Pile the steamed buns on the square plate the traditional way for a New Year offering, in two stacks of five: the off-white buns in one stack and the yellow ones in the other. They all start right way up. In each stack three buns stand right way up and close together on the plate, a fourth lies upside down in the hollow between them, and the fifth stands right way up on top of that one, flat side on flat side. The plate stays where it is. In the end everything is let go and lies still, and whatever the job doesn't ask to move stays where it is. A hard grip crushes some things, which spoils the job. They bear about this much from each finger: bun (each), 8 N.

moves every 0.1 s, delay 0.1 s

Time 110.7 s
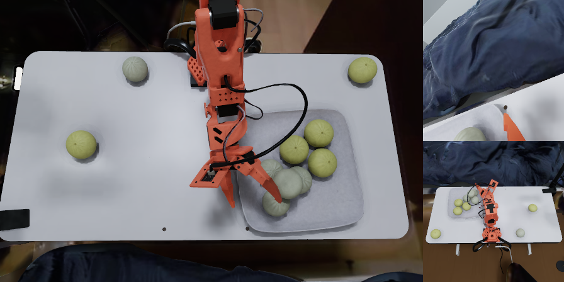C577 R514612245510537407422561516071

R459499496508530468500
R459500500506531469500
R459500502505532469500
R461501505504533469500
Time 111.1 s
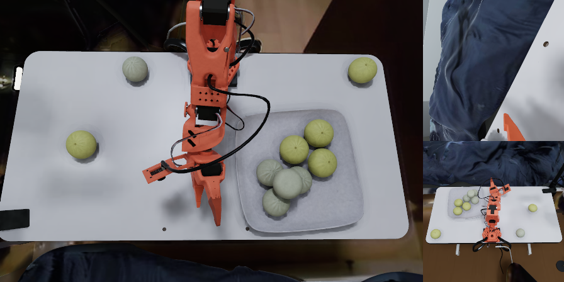C577 R497614244489549414474582550071

R461501506502534470500
R462502509501534472500
R462502511499535473500
R463504515499536472500
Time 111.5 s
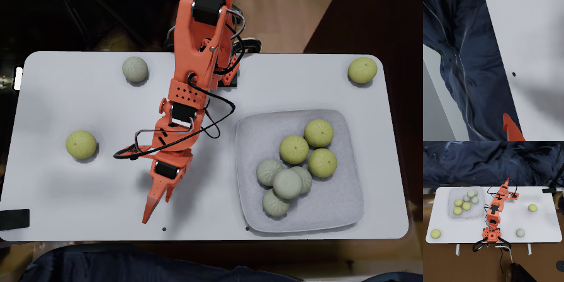C577 R481614247474559424538579548071

R464504516499537473500
R466504518497537474500
R467504520496537475500
R468504522496538476500
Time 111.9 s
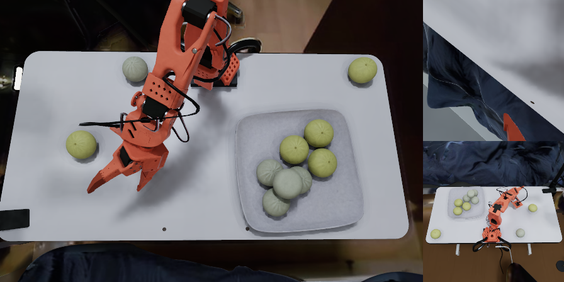C577 R466616254463570439583554511071

R469504523495539477500
R471504525494540478500
R472504526494540480500
R475504526494539481500
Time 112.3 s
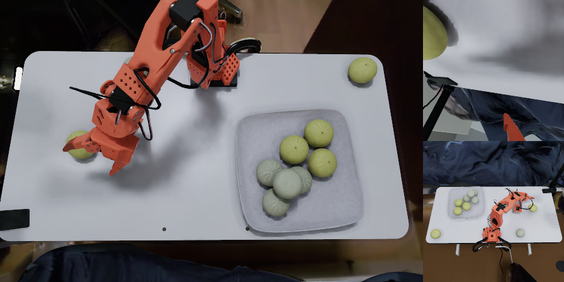C577 R454617263458579455587521456071

R478504526494537483500
R484502519496526489500
R490502513498517493500
R497501506499508496500
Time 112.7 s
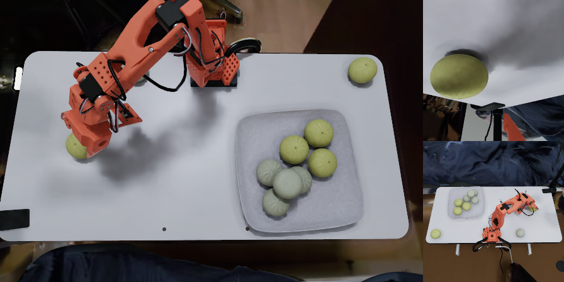C577 R445619272458585467561500421071

R500501503
hold
hold
R498508499
R496515497500500501500
